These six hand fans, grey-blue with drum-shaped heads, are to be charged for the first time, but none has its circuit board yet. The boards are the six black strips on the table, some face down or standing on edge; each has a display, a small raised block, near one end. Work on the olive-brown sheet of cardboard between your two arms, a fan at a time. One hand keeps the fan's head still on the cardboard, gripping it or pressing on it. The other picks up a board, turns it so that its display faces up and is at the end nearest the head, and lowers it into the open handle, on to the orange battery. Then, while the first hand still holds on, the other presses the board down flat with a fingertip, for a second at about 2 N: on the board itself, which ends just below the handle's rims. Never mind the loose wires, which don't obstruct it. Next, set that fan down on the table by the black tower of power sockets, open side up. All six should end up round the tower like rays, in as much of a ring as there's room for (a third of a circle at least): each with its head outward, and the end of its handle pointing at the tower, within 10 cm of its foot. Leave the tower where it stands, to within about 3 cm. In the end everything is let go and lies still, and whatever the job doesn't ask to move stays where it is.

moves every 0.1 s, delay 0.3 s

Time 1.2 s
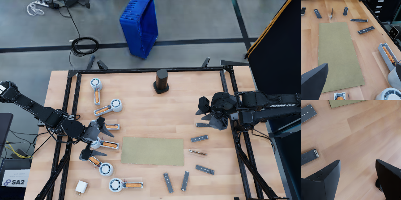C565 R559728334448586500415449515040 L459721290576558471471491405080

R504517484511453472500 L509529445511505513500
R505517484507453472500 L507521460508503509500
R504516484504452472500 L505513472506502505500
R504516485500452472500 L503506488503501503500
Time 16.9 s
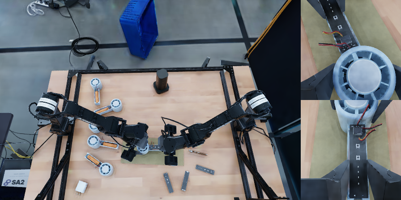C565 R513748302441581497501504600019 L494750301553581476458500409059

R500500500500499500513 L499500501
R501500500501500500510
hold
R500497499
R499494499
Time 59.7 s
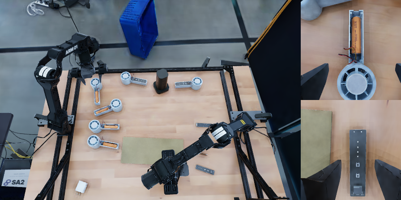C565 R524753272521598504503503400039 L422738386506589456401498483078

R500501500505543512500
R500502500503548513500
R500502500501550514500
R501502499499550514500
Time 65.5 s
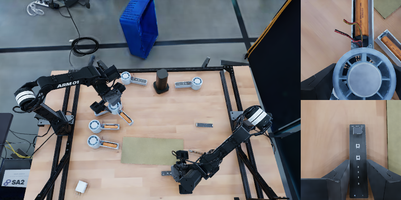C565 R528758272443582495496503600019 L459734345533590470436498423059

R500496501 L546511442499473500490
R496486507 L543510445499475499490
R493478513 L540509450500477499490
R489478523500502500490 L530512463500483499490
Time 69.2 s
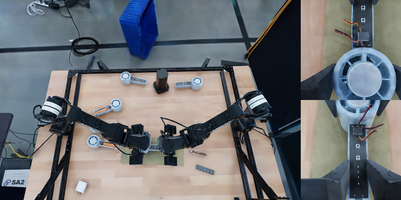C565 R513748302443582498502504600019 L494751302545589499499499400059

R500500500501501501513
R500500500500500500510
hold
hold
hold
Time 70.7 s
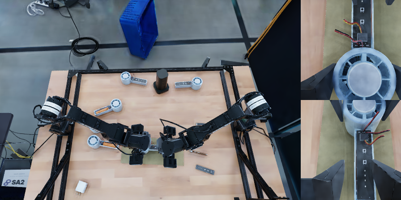C565 R512747299443582498501503600031 L494751302545589499499499400059

R500505500
R500502500
hold
R501502501
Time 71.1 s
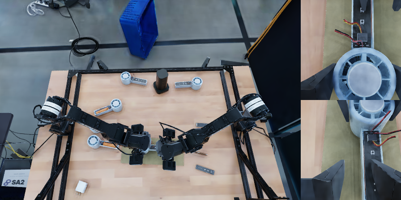C565 R511748297442582499502503600031 L494751302545589499499499400059

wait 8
R503495500
R506490501
R518487508500498499500
R527485513500497500500
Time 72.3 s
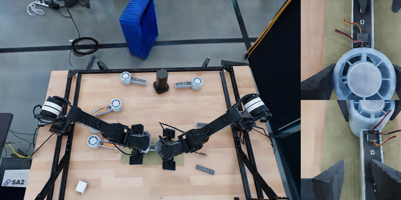C565 R511748297442582499502503600031 L494751302545589499499499400059

R542491523500495500500 L498495504500499500490
R553496530499494501500 L497488508
R560499536500494501509 L493483523500496500490
R562498537500495501509 L489480536500495499490
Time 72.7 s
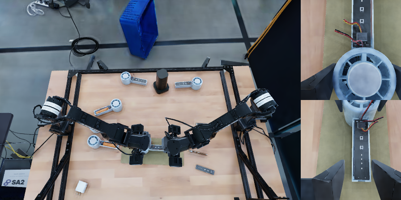C565 R520744301443582497500503600031 L494751302545589499499499400059

R563497537500497502505 L483481553500493499490
R563498537 L479483564500491499490
R560499536500503502500 L477484570500490499490
R557497535500506503500 L478483570500491499490
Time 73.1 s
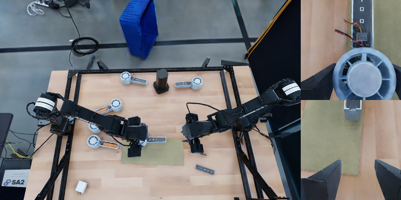C565 R544743315443582493493504600039 L490745313545589501505499400059

R544501527501507503500 L477483571500491499490
R532505519501507502500 L477483572500490499490
R516505510500505501500 L477486569500490499490
R506503504 L479487567501491499490
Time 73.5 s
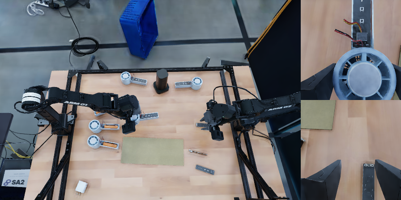C565 R568741329440580495497504600039 L481738341545589507518499402059

L483501554501493499490
L487513542501494499490
L493527523500497499490
L497532512
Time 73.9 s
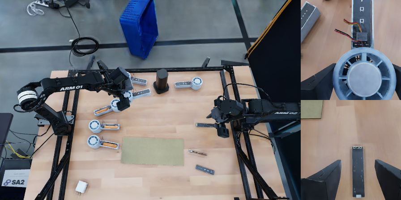C565 R574743333438579498503504600039 L471734368544589513531498405059

L500534503
L500532501
L500522500
L500513500
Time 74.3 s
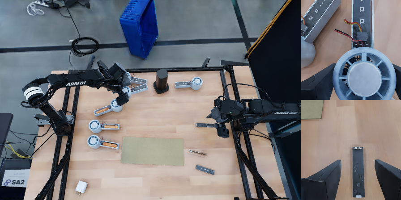C565 R574743333438578498503504600039 L468746377545588514534498406059

L501504500500499500521
L500502500500499501521
L499501500500500501516
hold
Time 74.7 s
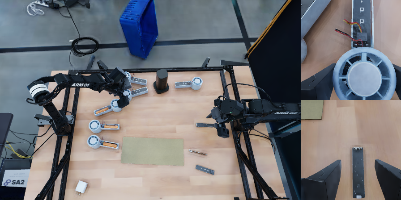C565 R574743333438578498503504600039 L468752377545588515534498406060

hold
hold
hold
hold
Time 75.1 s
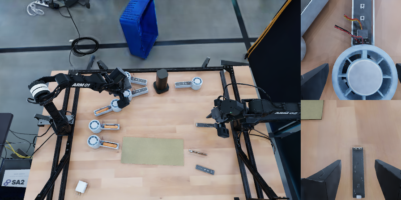C565 R574743333438578498503504600039 L468752376544588515535498406078

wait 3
R498502501500500497500 L500490500
R496504501500500494500 L500480500
R492511502500500489500 L499472498
R490517502500500486500 L496471497499499501500
R490525502500500485500 L482481486497498505500
R490530502499500485500 L470491476496497509500
R494528502499500489500 L460497467495496513500
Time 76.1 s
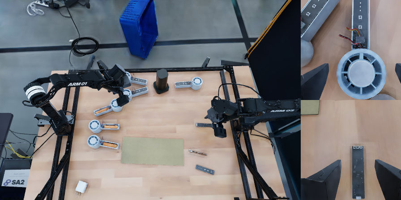C565 R572746333447585498503504600039 L468744376544588515535498406078

R496522501500500495500 L457497465495496515500
R499512500 L460498469496497513500
R500505500 L466499473496499511500
R501501500500501499468 L481499485498499507500
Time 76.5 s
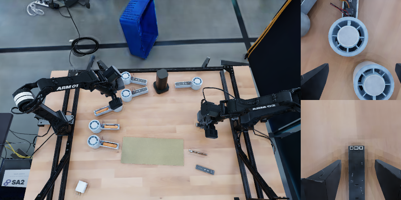C565 R569757334463593498504504600039 L456739366532594511539498408078

R501501500500500499468 L492500493500500503500
R501501501500500500479
R501501501499500500488
R501501500500500499488
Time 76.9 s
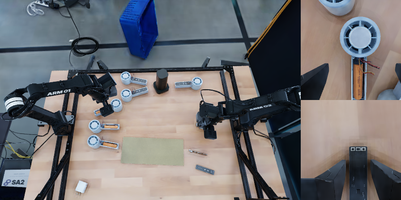C565 R569759334464593498504504600024 L445739357520598508540499409078

R501501500500500499488
hold
hold
hold
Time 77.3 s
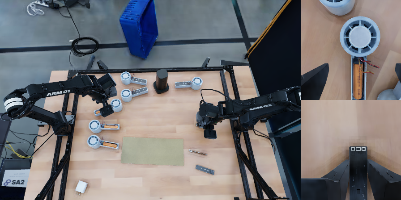C565 R569759334464593497504504600020 L445738357520598508541499409078

hold
L503502502
L506503503
L513506505
L517508507
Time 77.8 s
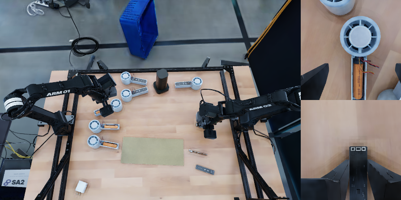C565 R569759334464593497504505600020 L445739357520598508541500409078

L518512508
L518514507
L512518505
L507520503
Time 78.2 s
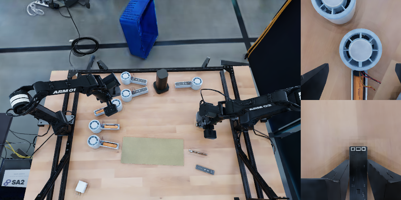C565 R569759334464593497504505600020 L450742359519598508540500409078

L502519501
L501516500
L500508500
L500504500
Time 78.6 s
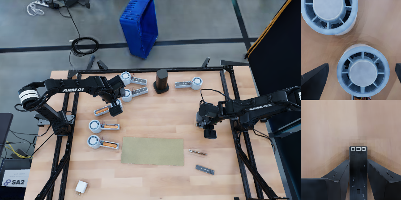C565 R569759334464593497504505600020 L454749361520598508540500409078

L500500500499501500464
L500500500500501500464
L500500500500500500476
L501500499500500500484
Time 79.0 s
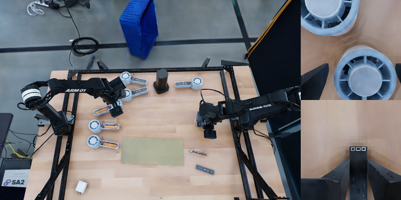C565 R569759334464593497504505600020 L454752361519598508541500409073

L501499500500500500484
L500500500500500500484
hold
hold
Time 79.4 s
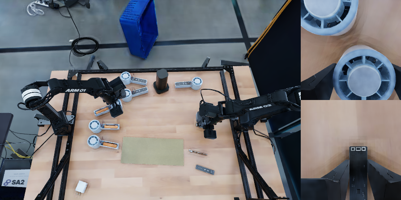C565 R569759334464593497504505600020 L454752361519598508540499408059

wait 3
L501490498
L502479497
L514465488500503500490
L522458479500505500490
L536464465500508499490
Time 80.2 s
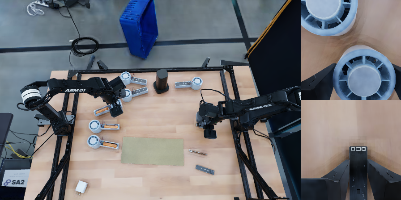C565 R569759334464593497504504600020 L455750361519598508540499408059

L544474456500509500490
L550493449499510500490
L553506448500511500490
L553513448500511500490
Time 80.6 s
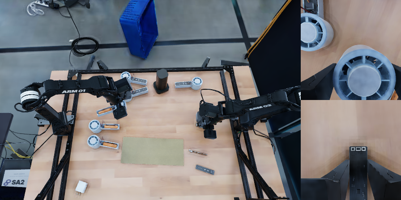C565 R569759334464593497504504600020 L466736351520598506532499405059

L554513447500511500490
L553513448500511500490
L553512447500511500490
L550511451500510500490
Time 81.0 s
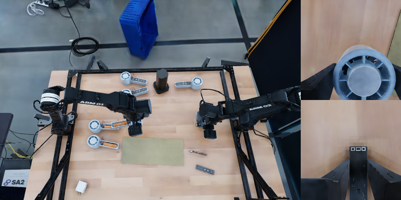C565 R569759334464593497504504600020 L487738330520598503517499402059

L547510455500509500490
L535511466500507500490
L524512477500505499490
L512513489
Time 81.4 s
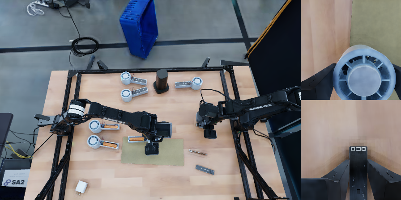C565 R569759334464593497504504600020 L508744310520598499503499400059

L505513496
L501509500
L500505500
L500501499500500500521
